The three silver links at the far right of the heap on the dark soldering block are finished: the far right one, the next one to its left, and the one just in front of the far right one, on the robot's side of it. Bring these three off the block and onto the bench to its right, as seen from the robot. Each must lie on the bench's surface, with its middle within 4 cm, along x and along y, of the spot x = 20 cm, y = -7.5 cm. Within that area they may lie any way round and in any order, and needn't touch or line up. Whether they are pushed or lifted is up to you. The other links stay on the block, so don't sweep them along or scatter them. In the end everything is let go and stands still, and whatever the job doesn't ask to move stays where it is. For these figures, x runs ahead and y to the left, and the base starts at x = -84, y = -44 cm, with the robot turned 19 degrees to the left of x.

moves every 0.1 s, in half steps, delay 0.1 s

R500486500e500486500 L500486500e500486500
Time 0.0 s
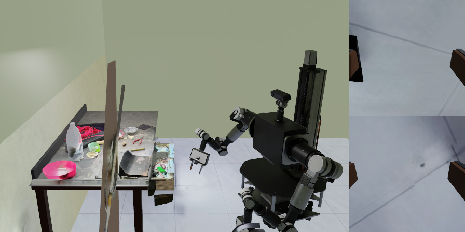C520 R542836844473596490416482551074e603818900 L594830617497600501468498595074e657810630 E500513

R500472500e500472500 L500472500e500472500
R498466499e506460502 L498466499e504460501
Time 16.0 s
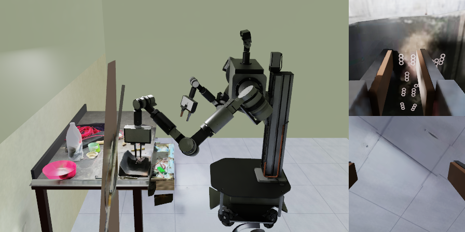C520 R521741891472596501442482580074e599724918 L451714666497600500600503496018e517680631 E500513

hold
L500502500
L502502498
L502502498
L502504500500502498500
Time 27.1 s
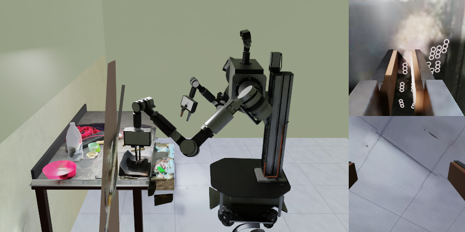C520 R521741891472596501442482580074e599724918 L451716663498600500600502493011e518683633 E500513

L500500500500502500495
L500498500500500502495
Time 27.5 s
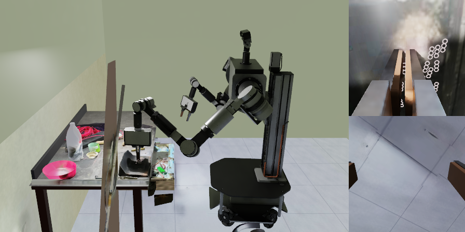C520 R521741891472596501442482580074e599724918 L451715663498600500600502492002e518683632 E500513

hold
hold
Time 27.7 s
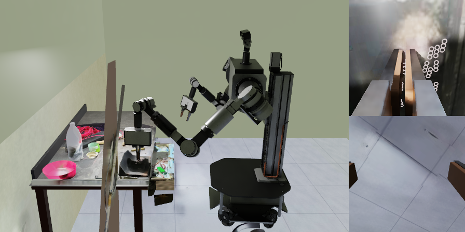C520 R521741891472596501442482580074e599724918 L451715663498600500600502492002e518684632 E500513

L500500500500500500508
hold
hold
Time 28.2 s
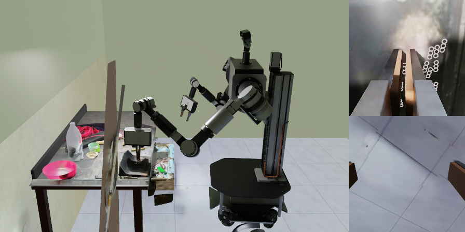C520 R521741891472596501442482580074e599724918 L451715663498600500600502492003e518683632 E500513

L497482514
L492480533
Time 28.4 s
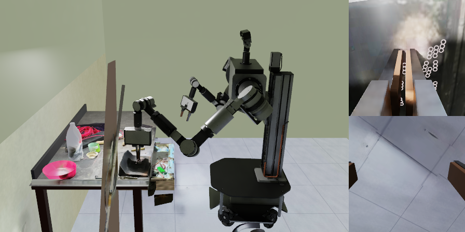C520 R521741891472596501442482580074e599724918 L451714664498600500600502492003e517682634 E500513

L489480547
L478484560
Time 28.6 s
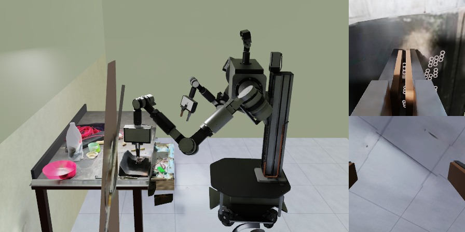C520 R521741891472596501442482580074e599724918 L450712669498600500600502493003e515681637 E500513

L469488568
L457498563
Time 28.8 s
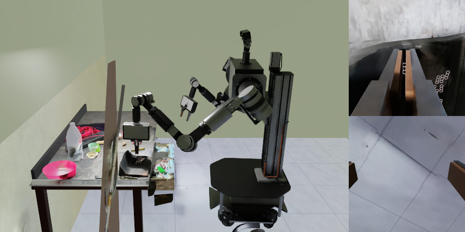C520 R520741891472596501442482580074e599724918 L447711676498600500600502493003e513678642 E500513

L446506554
L446516530
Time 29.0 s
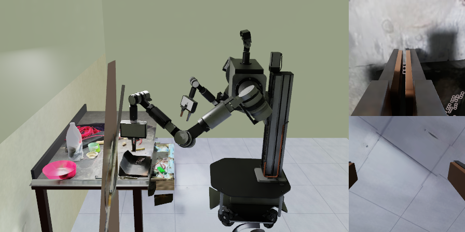C520 R520741891472596501442482580074e599724918 L441712682498600500600502493003e510674647 E500513

L449522510
L464522499
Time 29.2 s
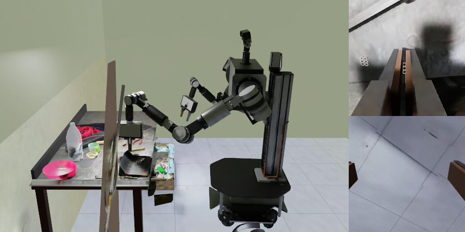C520 R521741891472596501442482580074e599724918 L435715683497600500600503492003e508671651 E500513

L477520494
L488518495
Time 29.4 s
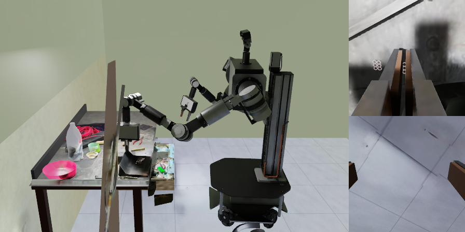C520 R521741891472596501442482580074e599724918 L433717683498600500600502492003e507669652 E500513

L492512497
L496508498
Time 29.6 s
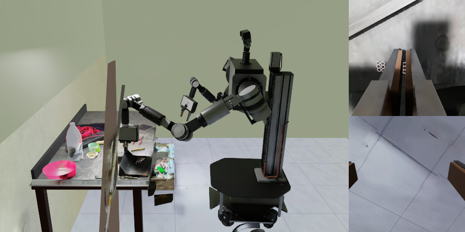C520 R521741891472596501442482580074e599724918 L432719682498600500600502493003e507669652 E500513

L500506500
hold
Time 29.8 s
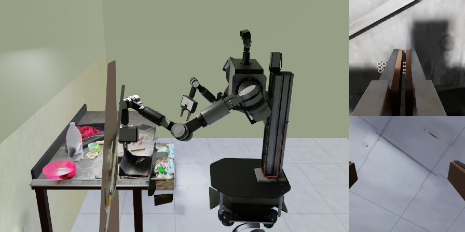C520 R521741891472596501442482580074e599724918 L432719682498600500600502493003e507669652 E500513

hold
hold
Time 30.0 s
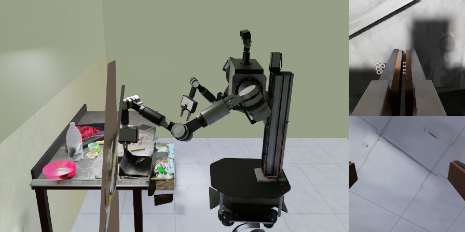C520 R521741891472596501442482580074e599724918 L432719682498600500600502493003e507669652 E500513

hold
L500500500500500500514
L500500500500500500507
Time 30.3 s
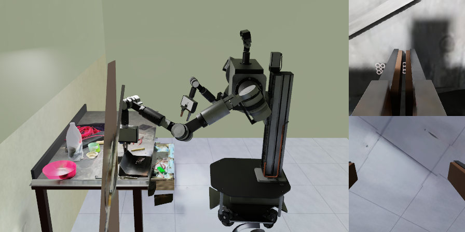C520 R521741891472596501442482580074e599724918 L432719682498600500600502492011e507669652 E500513

hold
hold
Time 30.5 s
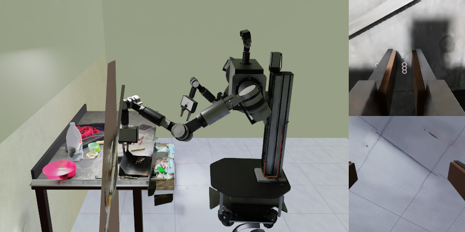C520 R521741891472596501442482580074e599724918 L432719682498600500600502492010e507669652 E500513

hold
hold
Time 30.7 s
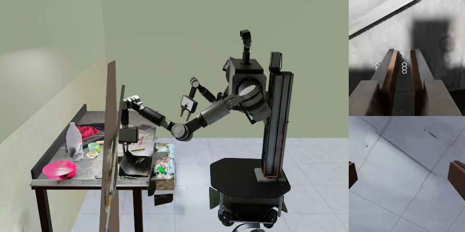C520 R521741891472596501442482580074e599724918 L432719682498600500600502492010e507669652 E500513

hold
L500486500
L500472500
L498452502
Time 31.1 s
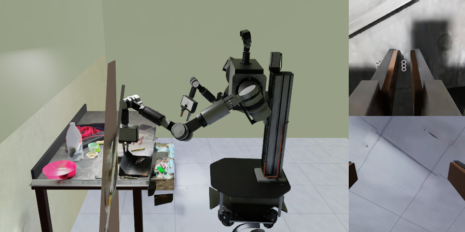C520 R521741891472596501442482580074e599724918 L432717682498600500600502492010e507668652 E500513

L500436500
L504420498500500500540
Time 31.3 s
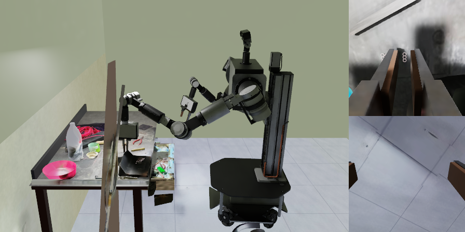C520 R521741891472596501442482580074e599724918 L432710682498600500600502492010e506665652 E500513

L506410498500500500540
L517420493500498500540
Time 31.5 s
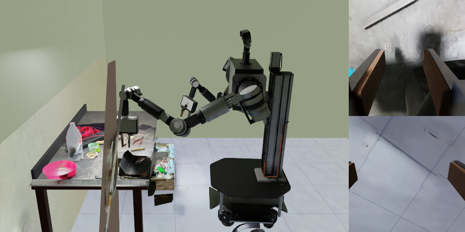C520 R521741891472596501442482580074e599724918 L433701682498600500600502492049e505661652 E500513

L529434488502498500524
L529458488502500502510
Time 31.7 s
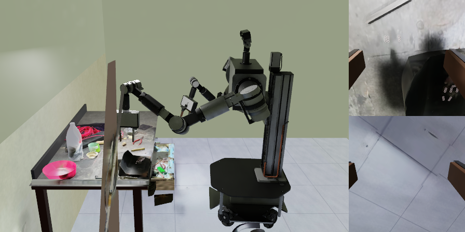C520 R521741891472596501442482580074e599724918 L436694681499600500600501493072e504659651 E500513

L529478488e508522497
L523490490e506522504
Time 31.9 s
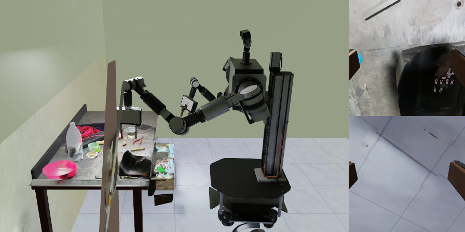C520 R521741891472596501442482580074e599724918 L439691679498600500600502493073e505661650 E500513

L516496495
L508498497
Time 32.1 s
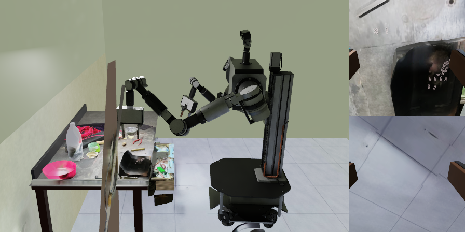C520 R521741891472596501442482580074e599724918 L441691679498600500600502492073e505663650 E500513

hold
hold
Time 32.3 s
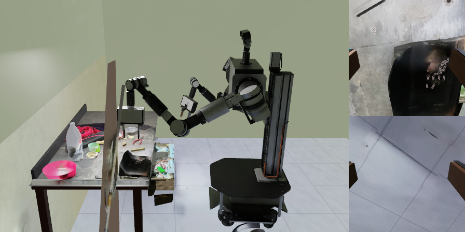C520 R521741891472596501442482580074e599724918 L441691679498600500600502492073e506663650 E500513

hold
hold
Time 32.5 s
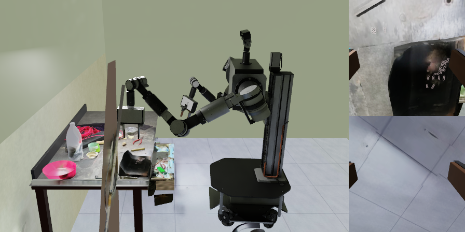C520 R521741891472596501442482580074e599724918 L441691679498600500600502492073e506663650 E500513

hold
hold
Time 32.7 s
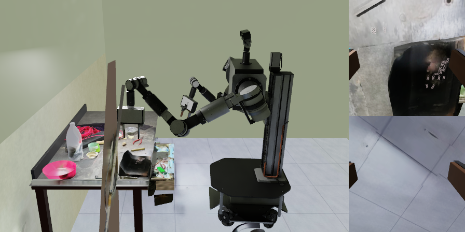C520 R521741891472596501442482580074e599724918 L441691679498600500600502493073e506663650 E500513

hold
hold
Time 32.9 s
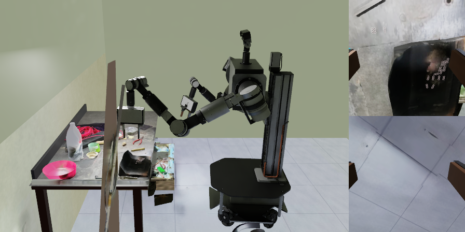C520 R521741891472596501442482580074e599724918 L441691679498600500600502493073e506663650 E500513

hold
hold
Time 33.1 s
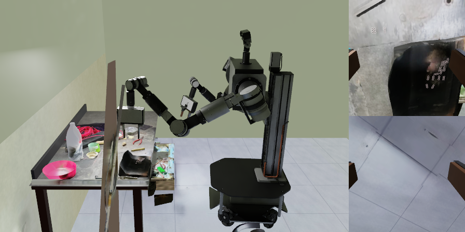C520 R521741891472596501442482580074e599724918 L441691679498600500600502493073e506663650 E500513

hold
hold
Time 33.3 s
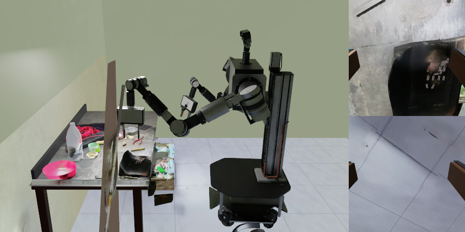C520 R521741891472596501442482580074e599724918 L441691679498600500600502493073e506663650 E500513

hold
hold
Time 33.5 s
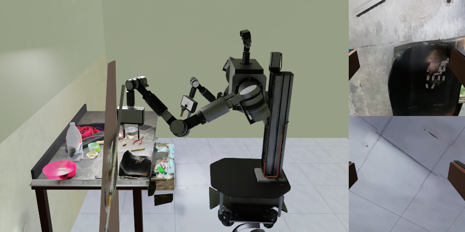C520 R521741891472596501442482580074e599724918 L441691679498600500600502493073e506663650 E500513

done
